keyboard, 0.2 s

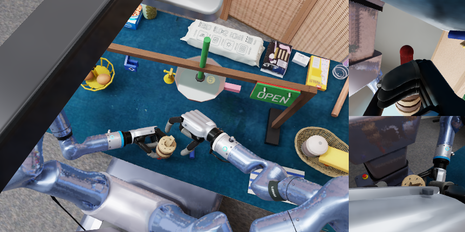R 7 850 230, -67 62 -41, -55 -5 83, 72, tips -23 61 137, -29 151 136, -29 83 76, -47 87 73, -63 88 64. L -44 983 222, 69 -7 -72, 71 26 66, 19, tips 32 88 131, 37 127 130, 36 85 76, 53 87 71, 70 91 66. Camera 1083, 0 94 35, 100 0 0

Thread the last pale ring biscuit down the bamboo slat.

R> r1 z8 L> a26 r2 s15 i2 q3 l1 x18
